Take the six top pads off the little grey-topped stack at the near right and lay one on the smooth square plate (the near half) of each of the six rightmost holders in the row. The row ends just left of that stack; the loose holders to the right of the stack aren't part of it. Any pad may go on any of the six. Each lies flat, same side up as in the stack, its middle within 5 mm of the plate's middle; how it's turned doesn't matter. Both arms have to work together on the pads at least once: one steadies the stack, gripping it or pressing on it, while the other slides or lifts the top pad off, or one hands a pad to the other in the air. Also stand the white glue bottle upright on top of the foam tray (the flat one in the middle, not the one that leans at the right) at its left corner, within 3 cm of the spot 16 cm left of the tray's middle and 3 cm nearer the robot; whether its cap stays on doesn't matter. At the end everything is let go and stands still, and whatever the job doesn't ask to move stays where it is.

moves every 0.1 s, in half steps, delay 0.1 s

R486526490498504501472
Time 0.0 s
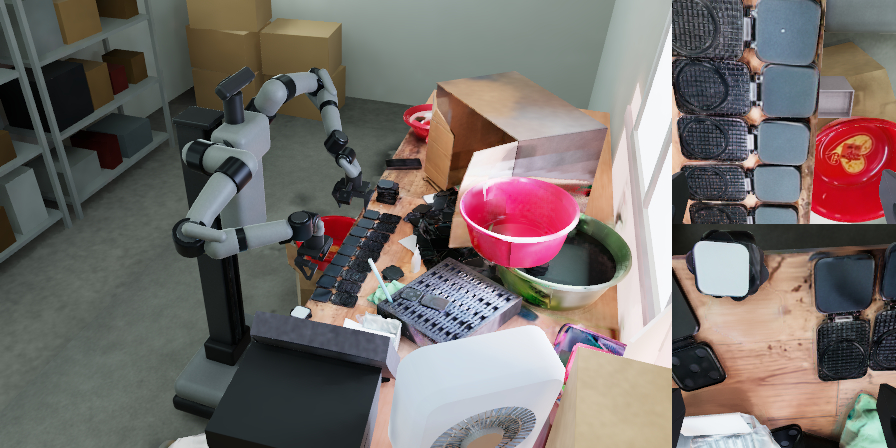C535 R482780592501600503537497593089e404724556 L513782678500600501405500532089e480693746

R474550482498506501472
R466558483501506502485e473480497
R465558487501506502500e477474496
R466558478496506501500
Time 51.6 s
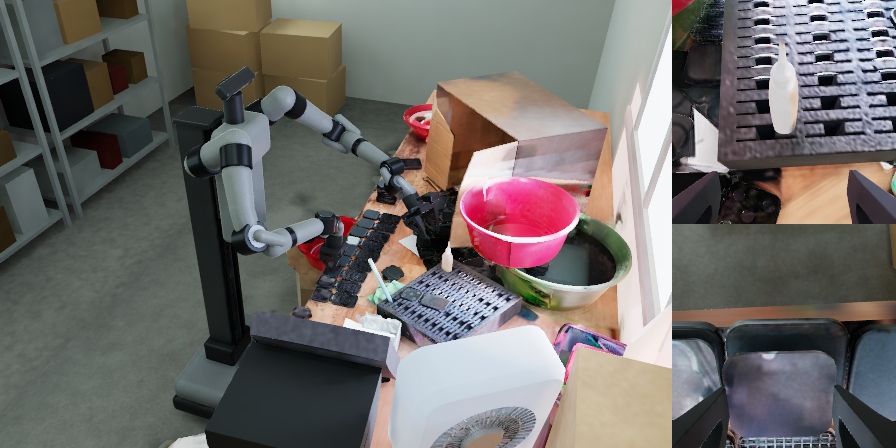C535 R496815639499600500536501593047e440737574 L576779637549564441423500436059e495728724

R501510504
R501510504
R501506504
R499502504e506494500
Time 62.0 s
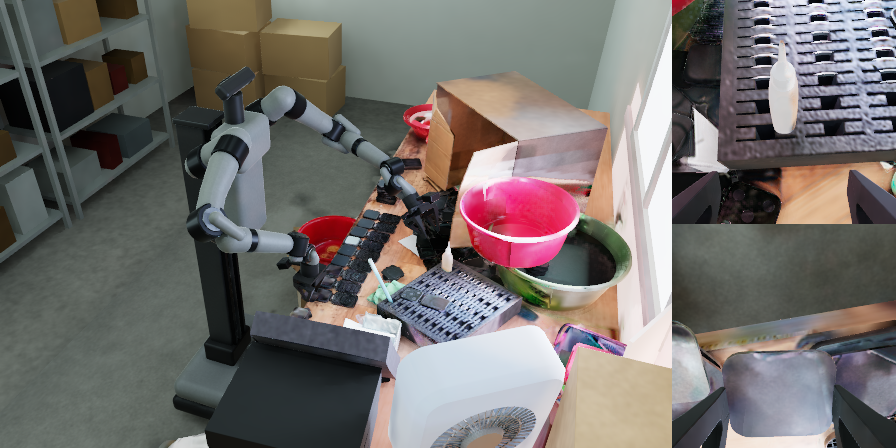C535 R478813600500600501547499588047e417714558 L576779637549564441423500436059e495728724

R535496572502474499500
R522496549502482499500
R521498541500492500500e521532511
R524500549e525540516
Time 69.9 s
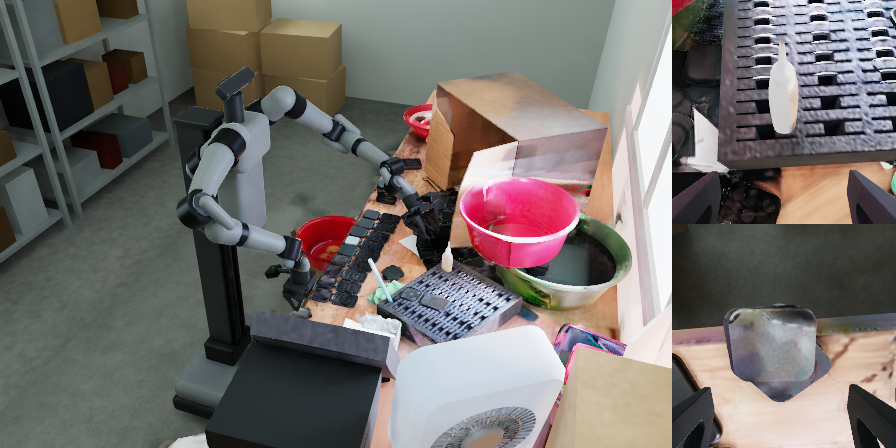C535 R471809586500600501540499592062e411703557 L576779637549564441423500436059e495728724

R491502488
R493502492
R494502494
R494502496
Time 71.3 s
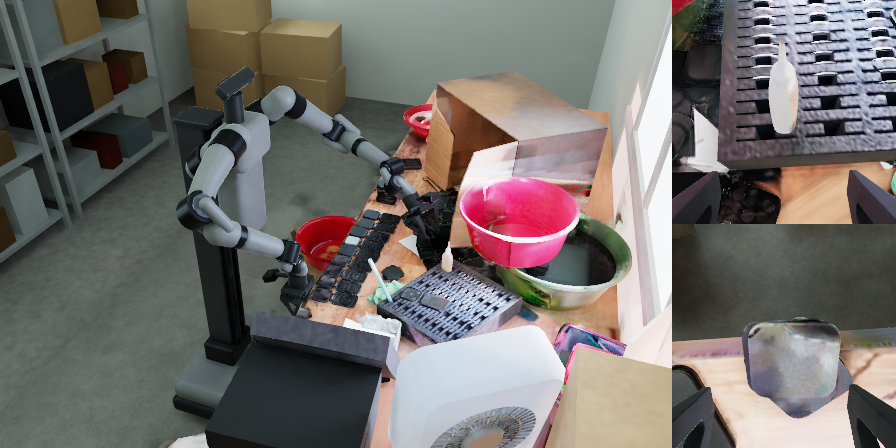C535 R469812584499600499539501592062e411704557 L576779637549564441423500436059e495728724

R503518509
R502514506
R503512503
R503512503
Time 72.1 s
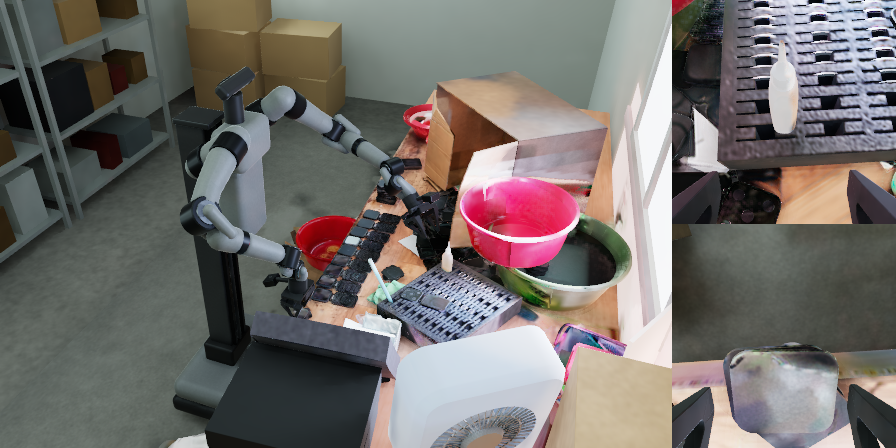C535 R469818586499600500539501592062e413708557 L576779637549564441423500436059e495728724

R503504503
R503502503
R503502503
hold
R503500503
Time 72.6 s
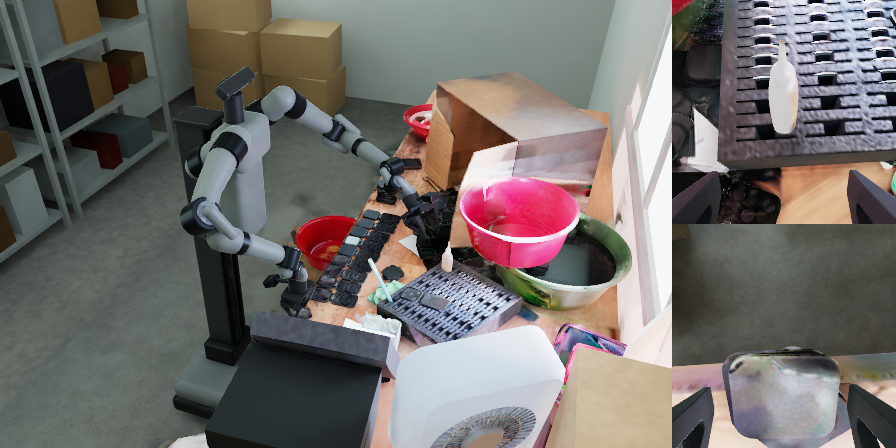C535 R469818586499600500539500592062e413708557 L576779637549564441423500436059e495728724

hold
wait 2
R503500501
R502502499
hold
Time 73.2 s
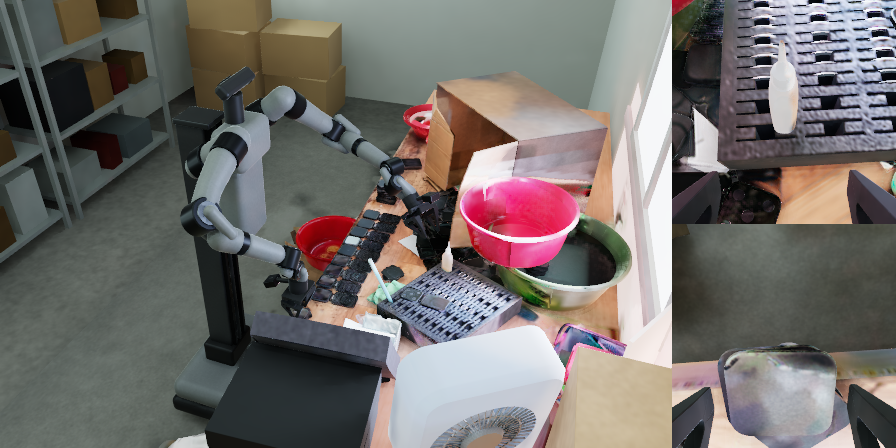C535 R469818586499600500540500592062e413709557 L576779637549564441423500436059e495728724

hold
hold
hold
R497500499500500500481
R498500501500500500481
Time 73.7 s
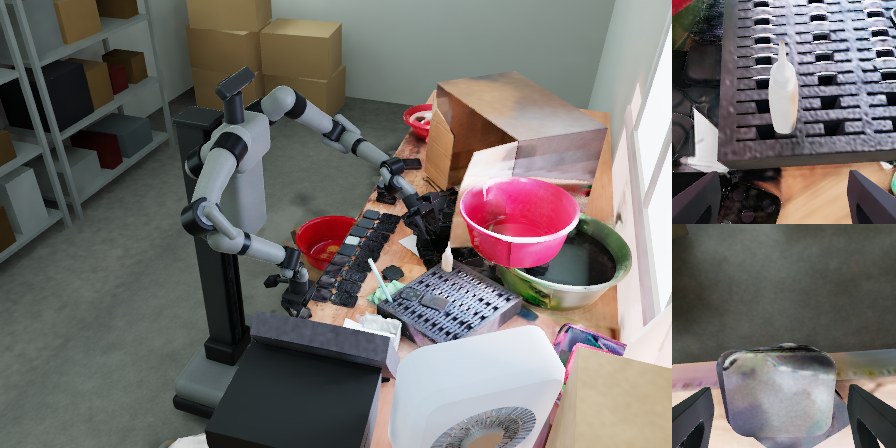C535 R469818586500600500540500592057e413709557 L576779637549564441423500436059e495728724

R500500500500500500491
hold
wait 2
R501480502500500500507
R501460504
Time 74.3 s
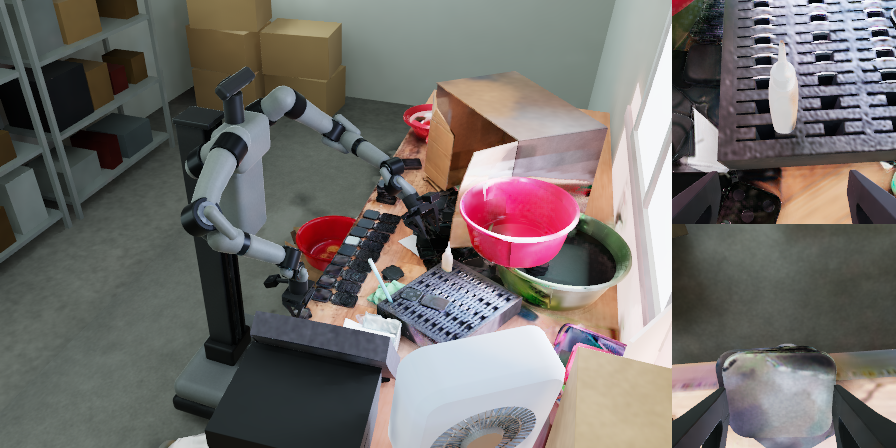C535 R469818586500600500540500592047e413708557 L576779637549564441423500436059e495728724

R506462506498498501500
R510476509498496501500
R514490539500494500500
R525494563500492500500
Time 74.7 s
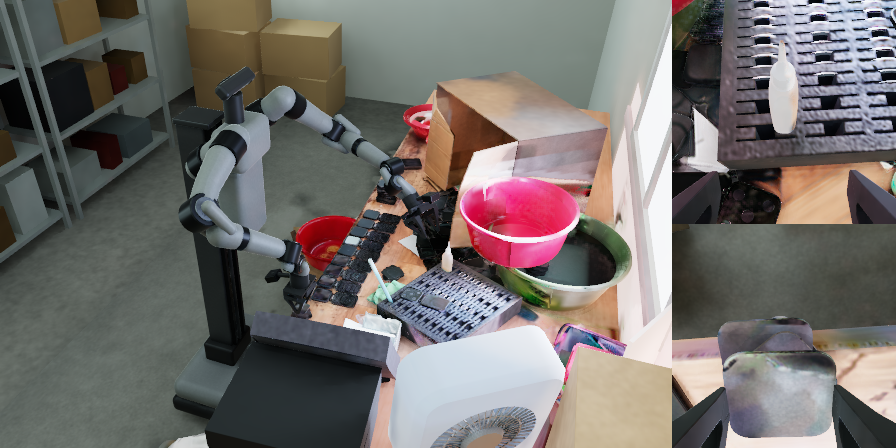C535 R471813587500600499539501592047e413706557 L576779637549564441423500436059e495728724

R534494577503492501500
R535496572
R535498568
R533498567
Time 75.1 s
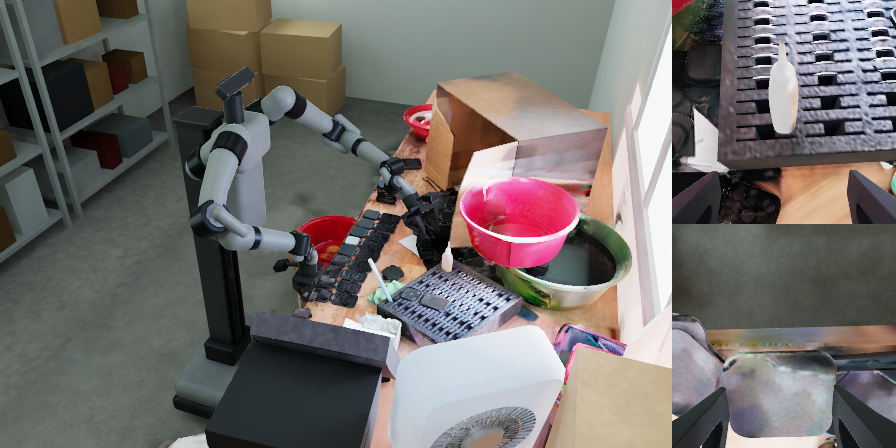C535 R477813601500600500535500594047e419712558 L576779637549564441423500436059e495728724

R530498572
R529500573e531550516
R528500571e531552521
R528500571
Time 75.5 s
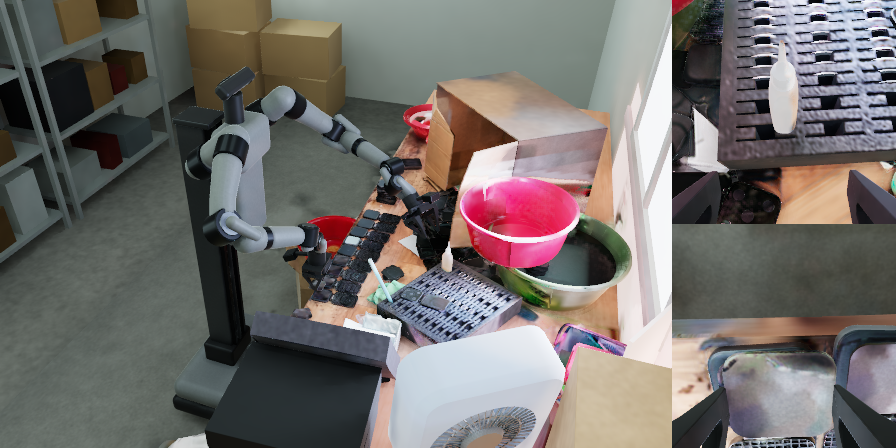C535 R484813614500600500534500594047e426720561 L576779637549564441423500436059e495728724

R530498572
R534498569
R534498569
R532498569
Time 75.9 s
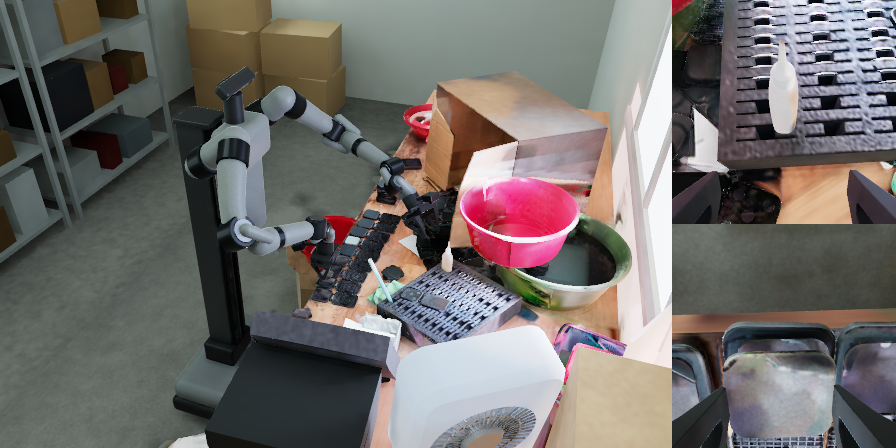C535 R490813628500600500534500594047e433728566 L576779637549564441423500436059e495728724

R532498569
R530498570
R532496571
R532496571
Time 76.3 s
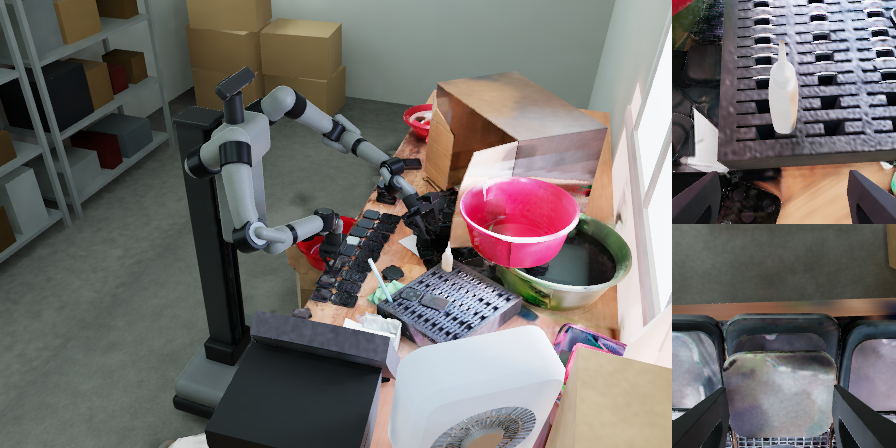C535 R496813641500600500534500594047e441735574 L576779637549564441423500436059e495728724

R532496571
R532496569
R532496569
R520494542e535492532
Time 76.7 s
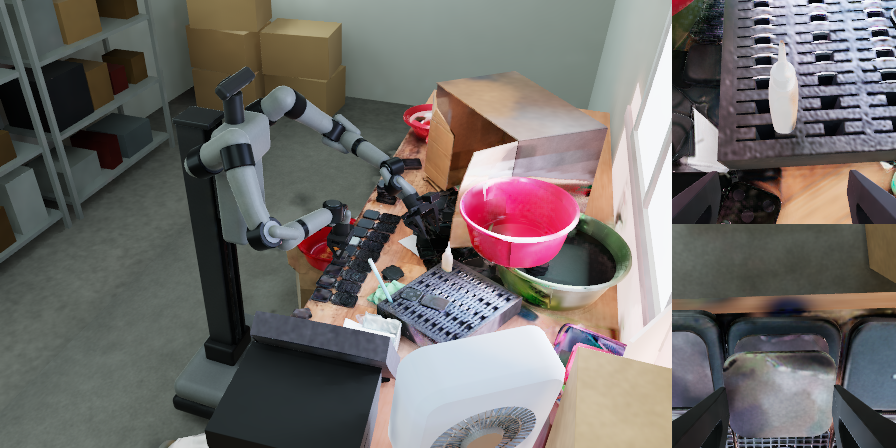C535 R502813655499600501534499594047e449740584 L576779637549564441423500436059e495728724

R517496534e533486526
R521500533
R522496543
R516494539
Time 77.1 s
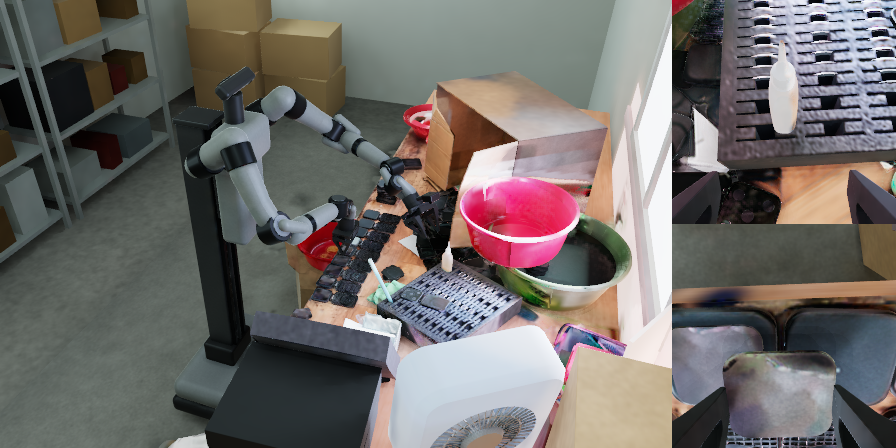C535 R507813662500600500535500594047e455740590 L576779637549564441423500436059e495728724

R510498526e523486522
R505508513e518484515
R506508511
R506506511
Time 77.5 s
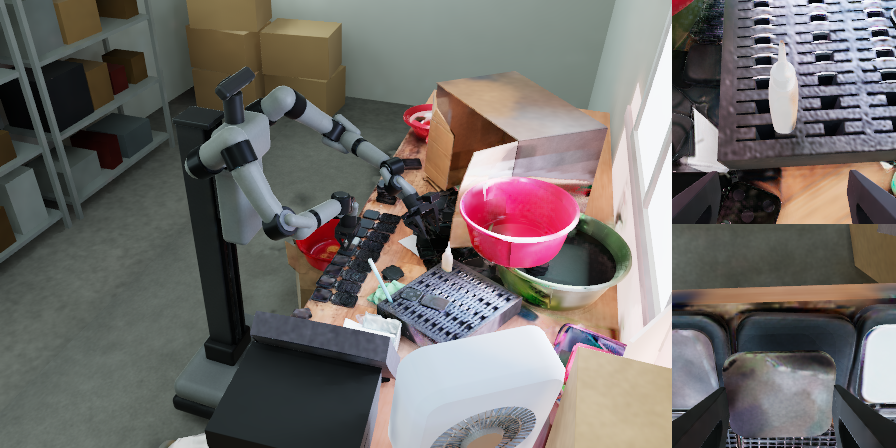C535 R508814667500600500535500594047e458739594 L576779637549564441423500436059e495728724

R503506508
R501508504
R499510503e508490505
R497510503e508490505
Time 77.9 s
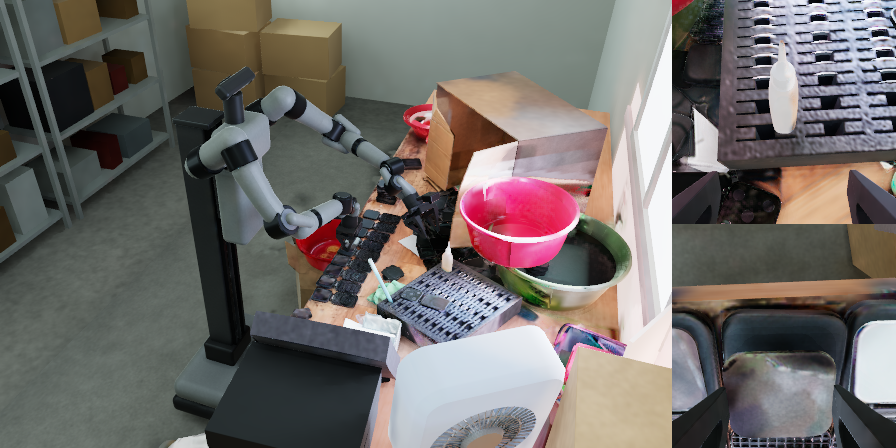C535 R509816668500600500535500594047e459739596 L576779637549564441423500436059e495728724

R501506502
R504502501
R505500502
hold
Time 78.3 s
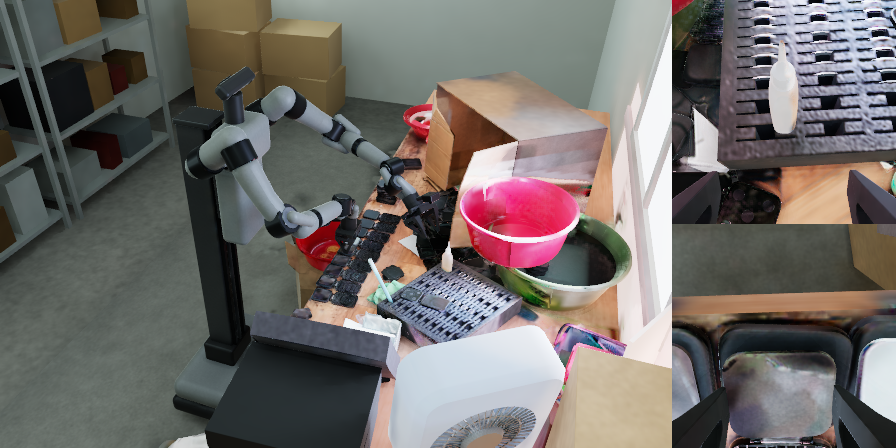C535 R509818668500600500535500594047e459739596 L576779637549564441423500436059e495728724

hold
hold
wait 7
R500500500500500500516
R498500501500500500516
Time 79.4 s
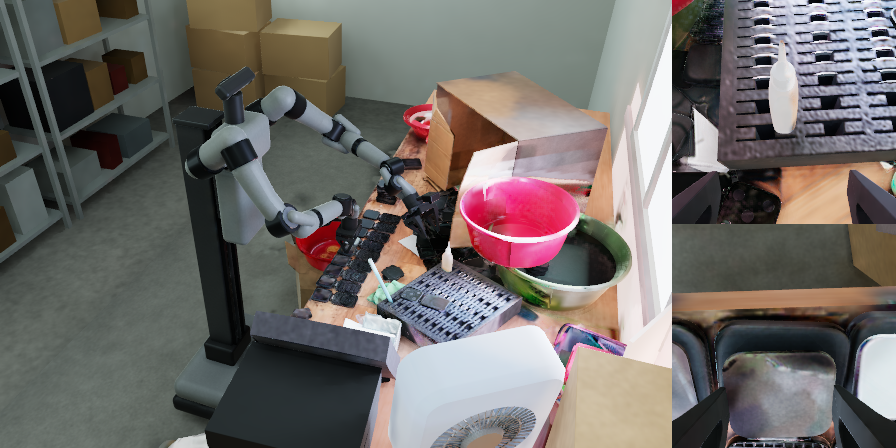C535 R509818668500600500535500594050e460738597 L576779637549564441423500436059e495728724

R498500501500500500510
hold
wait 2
R499474498
R498448494
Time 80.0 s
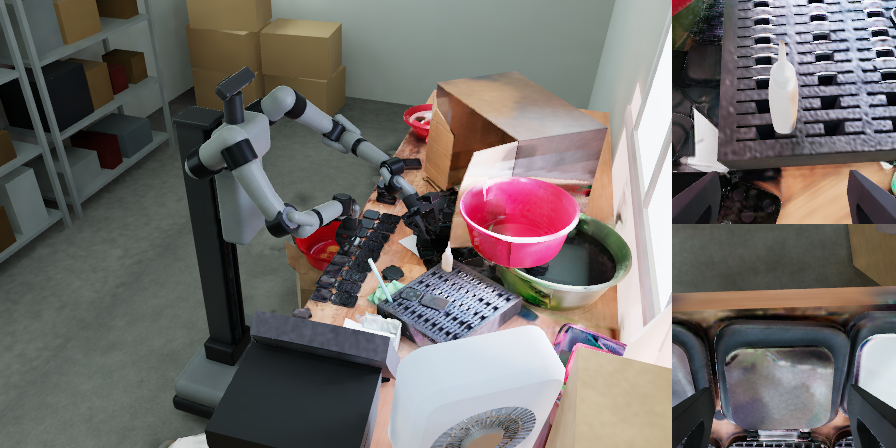C535 R509817668500600500535500594062e460738596 L576779637549564441423500436059e495728724

R498434484
R498434471
R493438464
R493438464e502442463
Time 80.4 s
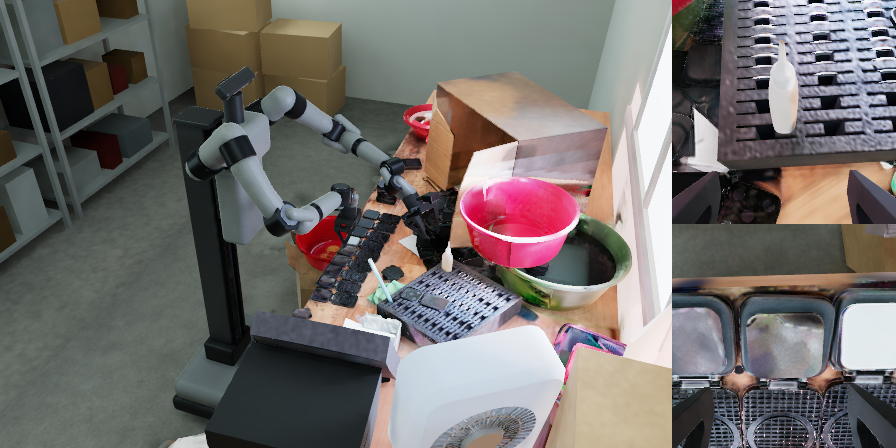C535 R508804667500600502534499594062e460733591 L576779637549564441423500436059e495728724

R497464475e505454479
R503488484
R495504498
R496504499
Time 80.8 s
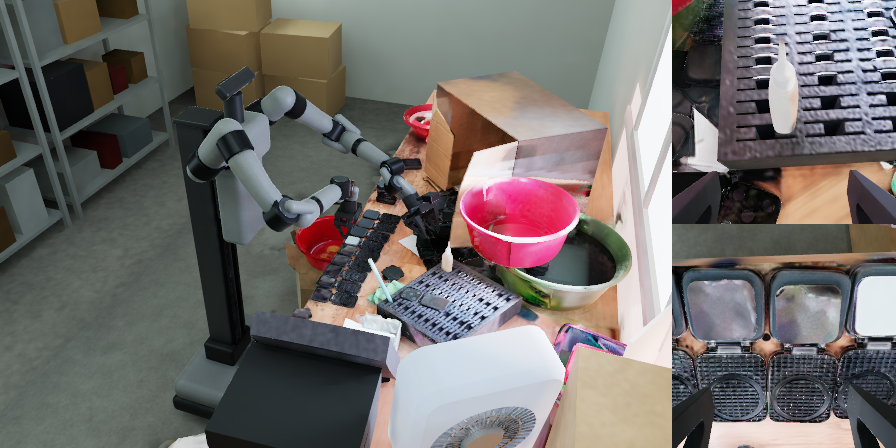C535 R508797663501600500535500594062e460726587 L576779637549564441423500436059e495728724

hold
hold
hold
hold
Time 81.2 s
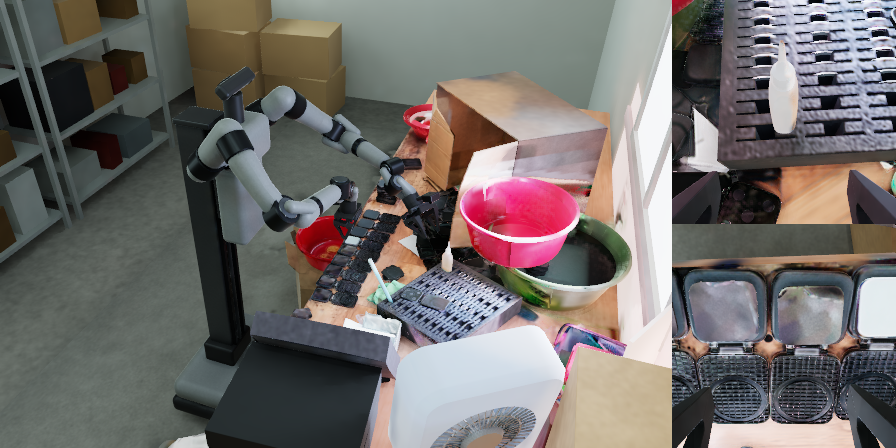C535 R508797662500600500535500594062e460726587 L576779637549564441423500436059e495728724

hold
hold
hold
hold
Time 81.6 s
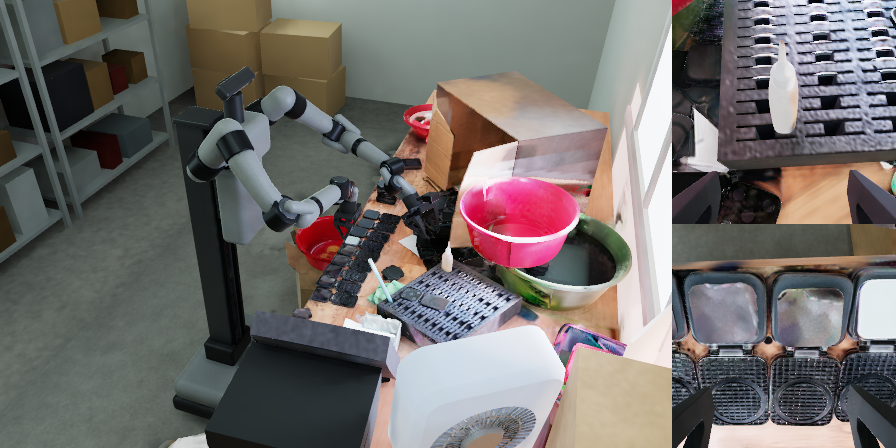C535 R508797663500600500535500594062e460726587 L576779637549564441423500436059e495728724

hold
hold
hold
hold
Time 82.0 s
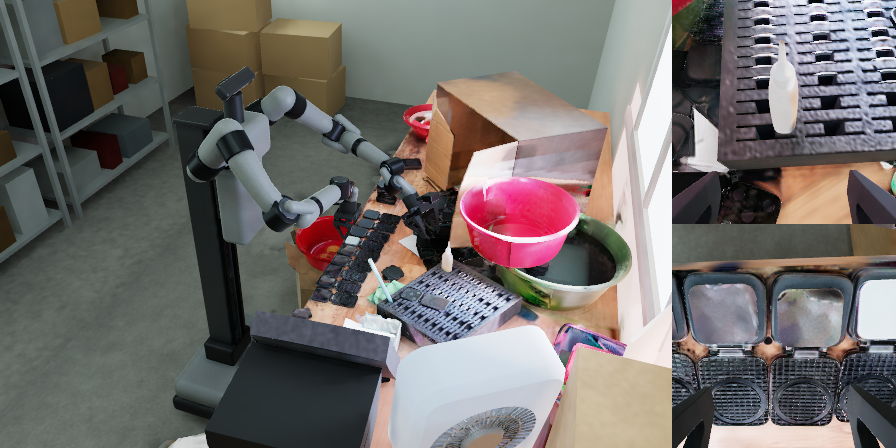C535 R508797663500600500535500594062e460726587 L576779637549564441423500436059e495728724

done
